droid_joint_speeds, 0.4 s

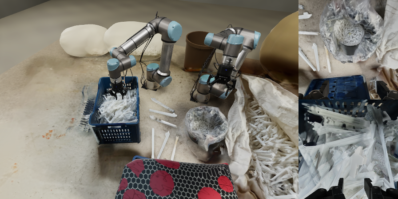R joints 59 -95 114 -108 -90 -56, 438 -345 194, -1 0 -100, -42 91 0, 42. L joints 72 -126 113 -104 -82 -16, 377 298 407, 47 0 -88, 0 100 1, 87. Camera 1148 168 1066, -64 -25 -72, -36 93 0

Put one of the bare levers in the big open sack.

[0.00, -0.03, -0.12, 0.15, 0.00, 0.00, 0.52, 0.00, 0.00, 0.00, 0.00, 0.00, 0.00, 0.00]
